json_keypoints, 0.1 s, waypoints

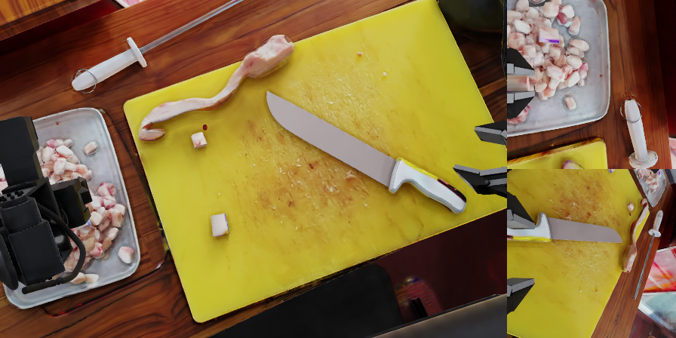R 248 -285 127, 50 48 -72, 69 -72 0, 55. L 355 274 55, 42 0 -91, 1 -100 0, 18. Camera 163 45 836, 19 -5 -98, -25 -97 0
{"right": {"points": [188.3, -342.1, 213.3, 222.0, -257.5, 126.6, 274.1, -311.5, 126.6]}, "left": {"points": [305.1, 273.7, 164.0, 355.5, 254.7, 55.1, 355.3, 292.7, 55.0]}}

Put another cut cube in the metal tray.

{"right": {"points": [188.0, -343.0, 212.9, 221.5, -257.8, 126.5, 274.5, -312.4, 126.7]}, "left": {"points": [309.6, 251.8, 193.9, 360.1, 226.5, 85.1, 359.9, 277.4, 85.0]}}
